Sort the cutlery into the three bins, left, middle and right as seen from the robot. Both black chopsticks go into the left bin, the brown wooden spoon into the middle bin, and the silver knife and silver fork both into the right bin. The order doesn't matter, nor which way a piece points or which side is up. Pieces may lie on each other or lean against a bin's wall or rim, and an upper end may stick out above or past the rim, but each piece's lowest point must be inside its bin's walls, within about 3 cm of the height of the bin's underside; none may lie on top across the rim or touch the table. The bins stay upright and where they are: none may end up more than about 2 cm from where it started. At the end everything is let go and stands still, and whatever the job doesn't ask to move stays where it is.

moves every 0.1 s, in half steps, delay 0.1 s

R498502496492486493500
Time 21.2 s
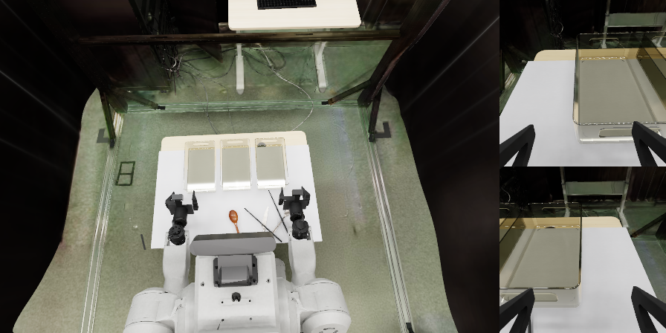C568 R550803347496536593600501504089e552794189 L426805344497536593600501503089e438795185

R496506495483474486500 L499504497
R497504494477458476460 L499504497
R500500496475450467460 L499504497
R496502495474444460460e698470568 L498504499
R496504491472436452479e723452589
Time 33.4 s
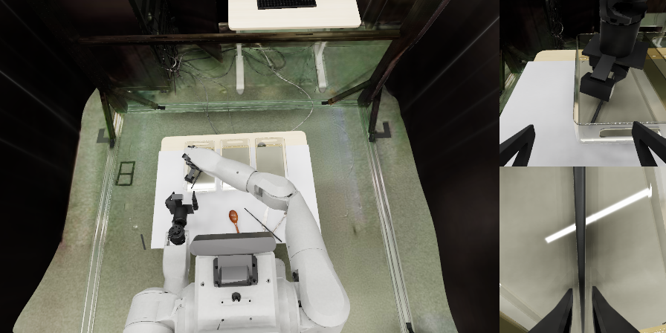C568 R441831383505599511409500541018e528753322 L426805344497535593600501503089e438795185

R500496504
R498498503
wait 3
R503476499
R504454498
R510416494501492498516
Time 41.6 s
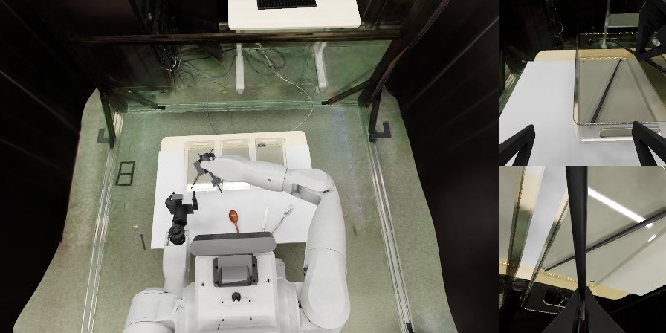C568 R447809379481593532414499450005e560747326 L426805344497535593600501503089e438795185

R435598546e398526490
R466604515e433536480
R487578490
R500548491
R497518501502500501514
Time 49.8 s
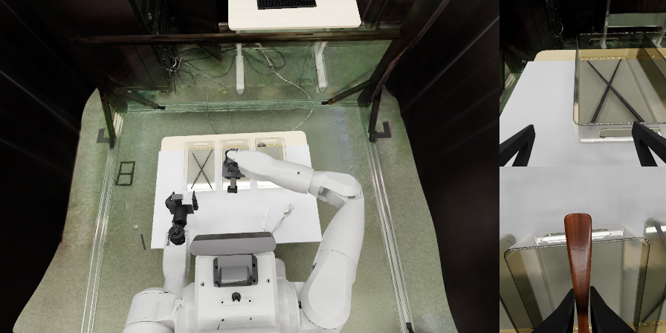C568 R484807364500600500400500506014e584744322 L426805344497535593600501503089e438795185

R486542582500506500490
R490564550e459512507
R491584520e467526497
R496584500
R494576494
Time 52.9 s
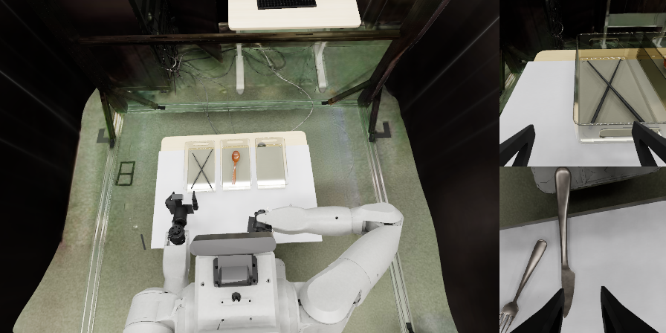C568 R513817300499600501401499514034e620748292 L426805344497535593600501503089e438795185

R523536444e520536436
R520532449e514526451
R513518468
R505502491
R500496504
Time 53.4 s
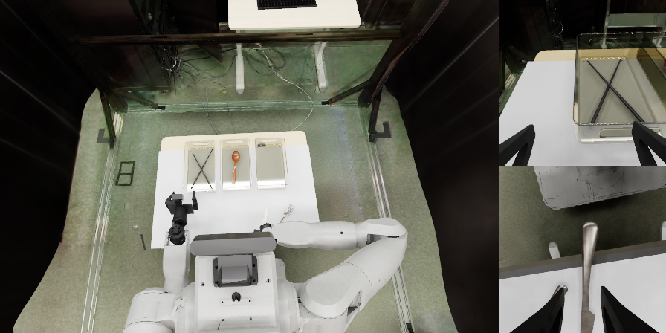C568 R517824289499600499401500515034e624753281 L426805344497535593600501503089e438795185

hold
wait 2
R502502522500500500495
R503504543500500500495
R502510557
R504518562
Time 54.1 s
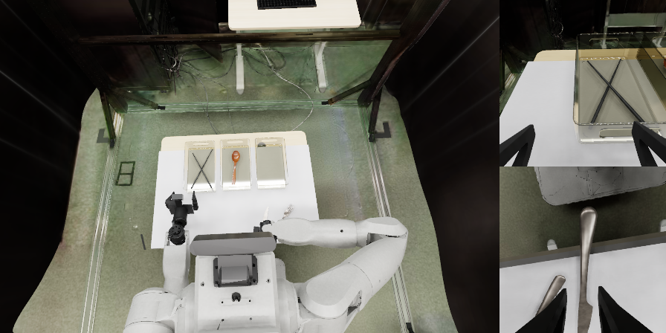C568 R517823294499600499401499513029e624753281 L426805344497535593600501503089e438795185

R502536538e490518497
R498550520e489528487
R499552497
R500542484
R498522495
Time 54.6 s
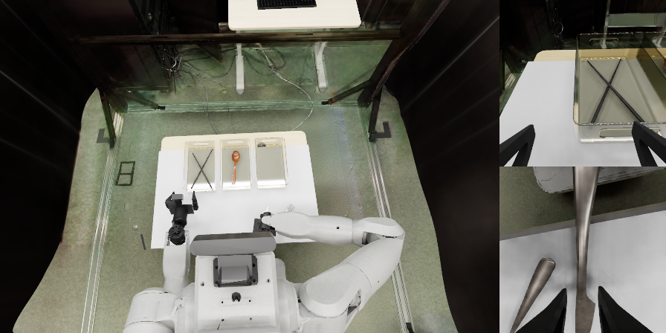C568 R518832302500600500401500514029e622755281 L426805344497535593600501503089e438795185

R498514496
R496508495500502500471
R498508496500502500471
R496508495499500502485
R496508495499500502490e499510490
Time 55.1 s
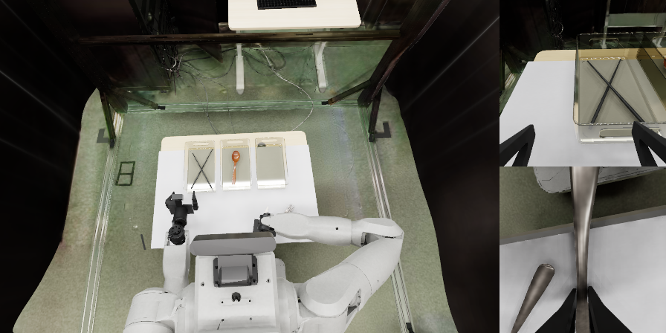C568 R518833302500600501401500515011e622756281 L426805344497535593600501503089e438795185

R496476495499500502490e504502493
R496446491497500501490
R499410497
R499386506
R502396513
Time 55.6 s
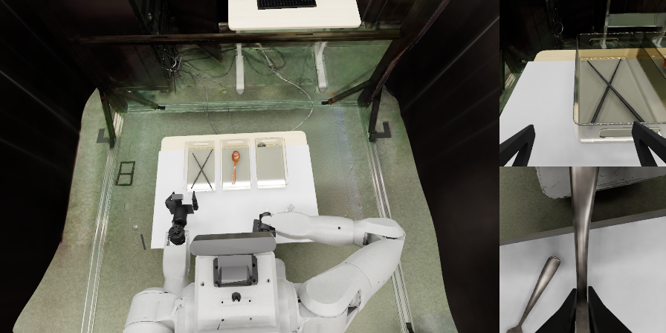C568 R517819301500600499401500515011e623755281 L426805344497535593600501503089e438795185

R502416508
R501456503
R502484501
R502496501
hold
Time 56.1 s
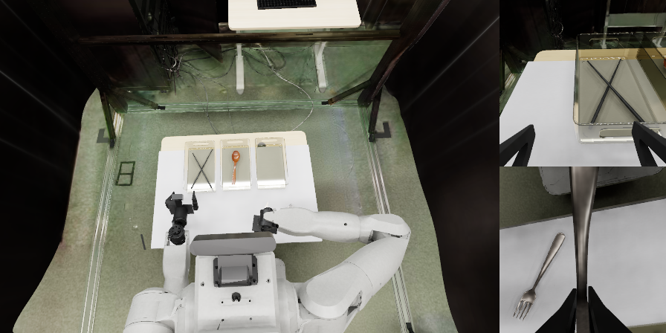C568 R517809302499600500401499514011e624750284 L426805344497535593600501503089e438795185

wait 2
R504496521
R507492541500502500490
R511488589502508501490
R515484623502510501490
R517482648504512500490e489466544
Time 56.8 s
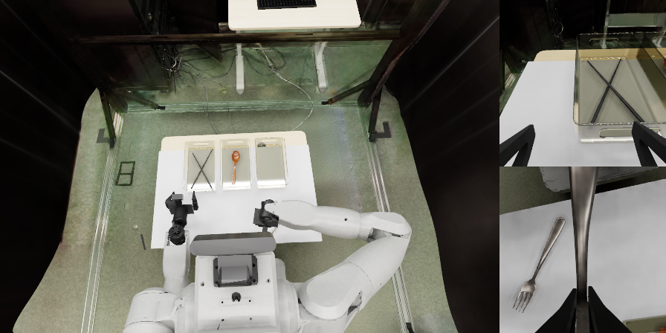C568 R519808311500600498401500517011e624749287 L426805344497535593600501503089e438795185

R516482647503514499490e482470547
R513482648503514499490
R511486647503514499490
R511492642502514501490
R510492641502514501490
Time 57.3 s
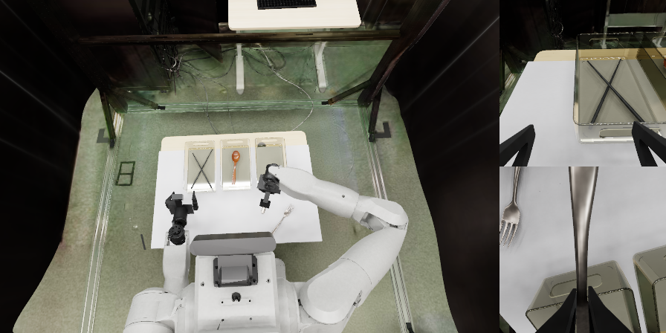C568 R524805347501600499404501529011e619744297 L426805344497535593600501503089e438795185

R509500638502512501490
R507506633502510501490
R504526610502508501490e454494545
R502542591e456500537
R502566554
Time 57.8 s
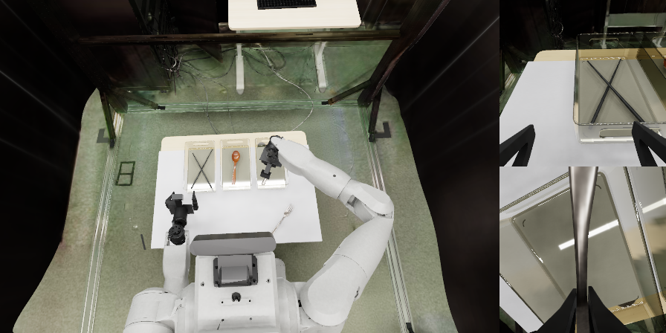C568 R528809378501600500408501538011e609744307 L426805344497535593600501503089e438795185

R495584525
R496594500
R495592488
R495560493
R496534500
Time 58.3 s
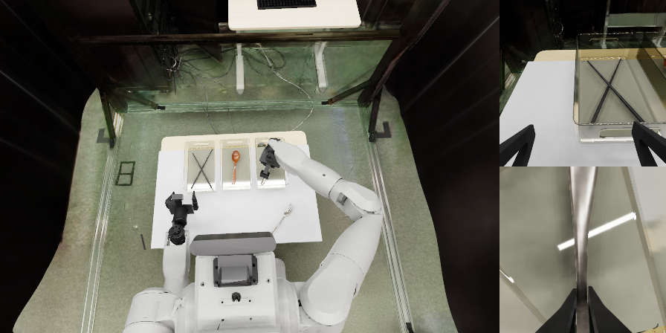C568 R528828383501600499408501538011e602749308 L426805344497535593600501503089e438795185

R497510505502500501514
R497502505502500501514
R496500502500500500512
hold
hold
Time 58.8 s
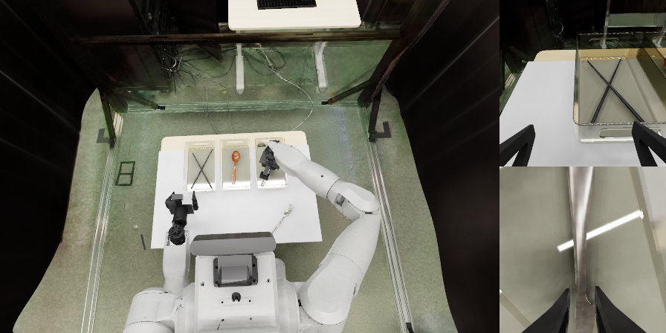C568 R528831383500600499408500538023e601750308 L426805344497535593600501503089e438795185

hold
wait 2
R500482496
R503462490
R506430473502502501511
R509406459502504501511
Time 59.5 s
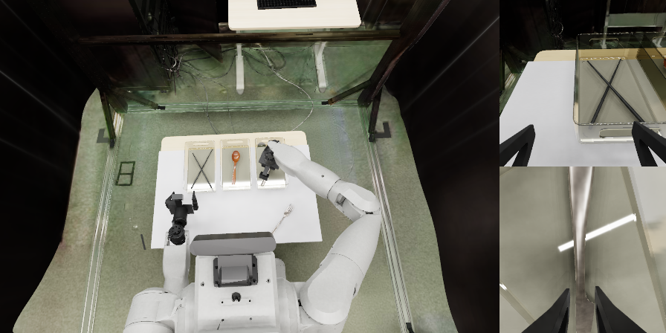C568 R527827381501600499408501539025e603749307 L426805344497535593600501503089e438795185

R515412437502508501506
R518430423500510500500
R521456397498510499500
R523478382498512499500
R523500366498512499500
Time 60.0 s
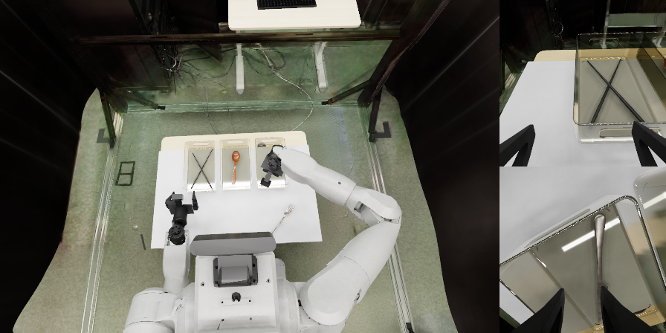C568 R529808364500600501411499546033e616743300 L426805344497535593600501503089e438795185

R525512358498514499500
R526528356498514499500
R525538358497514501500
R521548369497512501500
R520552383497510498500
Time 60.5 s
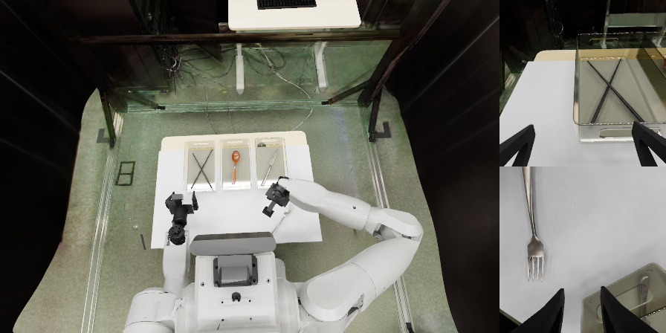C568 R533812331499600501418499557033e630742284 L426805344497535593600501503089e438795185

R517548406498508499500
R510542425
R507530451
R506520469498502499500e506512478
R503510486e502510485
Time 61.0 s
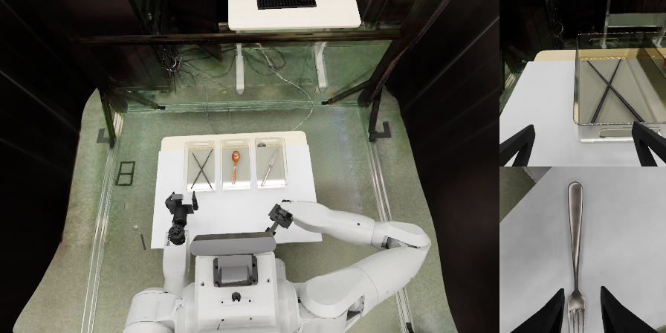C568 R536822313500600500420500561033e634743274 L426805344497535593600501503089e438795185

R501506489
R500504491
R501500494
R503500495
R502502497
R502502497
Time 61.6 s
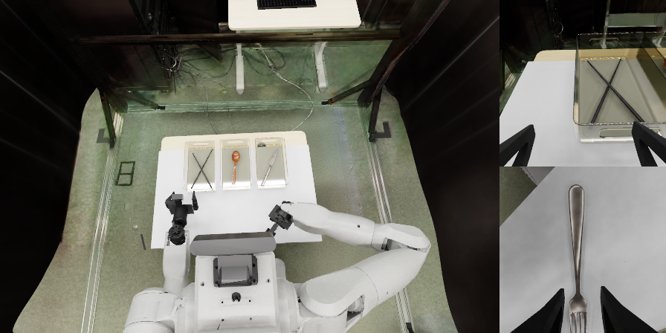C568 R536823312499600501421499561033e634744272 L426805344497535593600501503089e438795185

hold
R503516495
R502530492
R501544489
R501552494
R498540499
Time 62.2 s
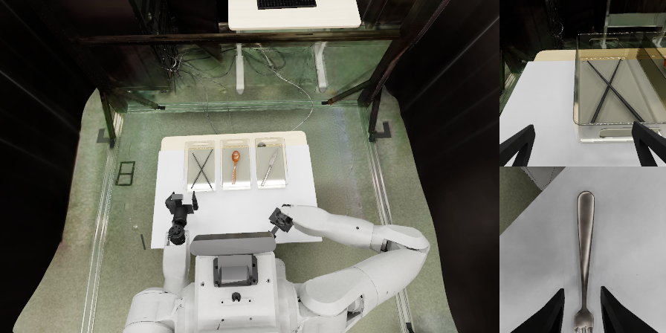C568 R537829310500600500421500561033e634745271 L426805344497535593600501503089e438795185

R497526498
R496514500
R496510502
R496506500499500502467
R496506500499500502467
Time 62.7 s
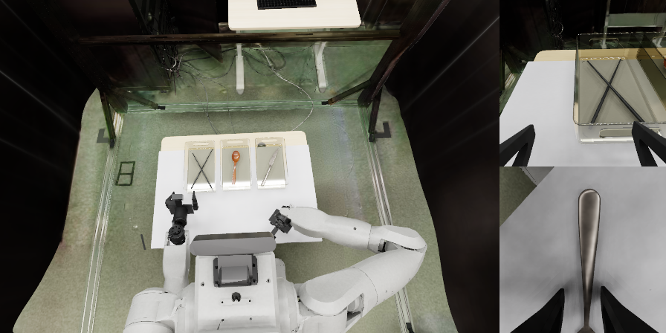C568 R538833309501600500421501561027e633747271 L426805344497535593600501503089e438795185

R491506504502500504481
R488504505502500504493
R488474505502500504493
R488444505502500504493
R497410505
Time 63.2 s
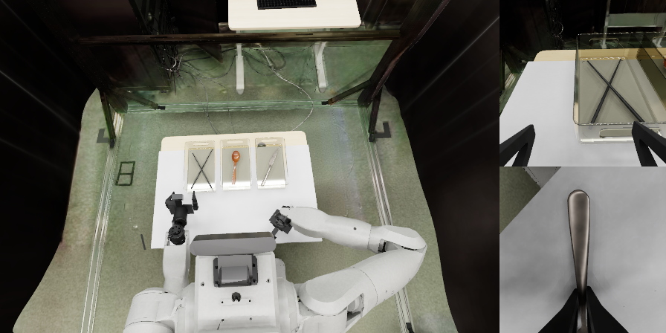C568 R537831308501600498421502561008e634746271 L426805344497535593600501503089e438795185

R499384511
R501396514
R500416509
R500456504e506490497
R500484504e503500495
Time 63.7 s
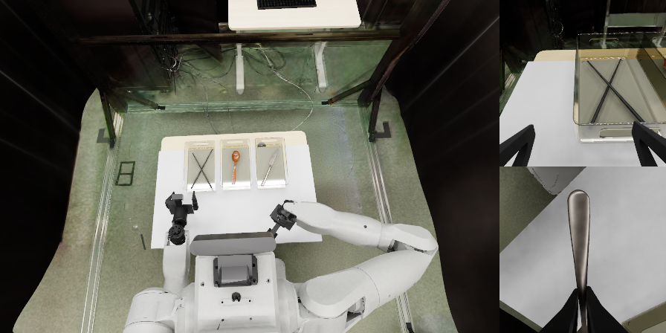C568 R537810310500600500421500562008e637739272 L426805344497535593600501503089e438795185

hold
R498504495
hold
hold
hold
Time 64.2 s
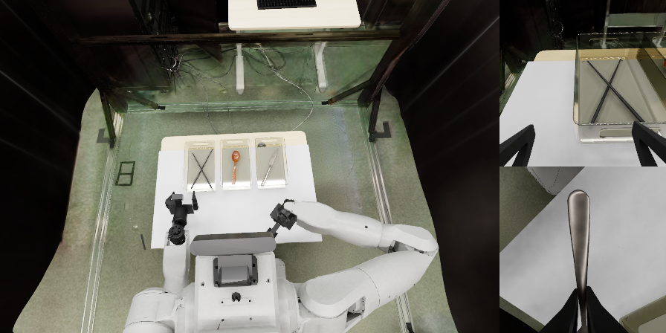C568 R537809310500600500421500562008e637740272 L426805344497535593600501503089e438795185

R497496521500498500493
R495496541500496500493
R485492591502490501493
R479488626502486501493
R472486647503482502493
R471486649502480504493
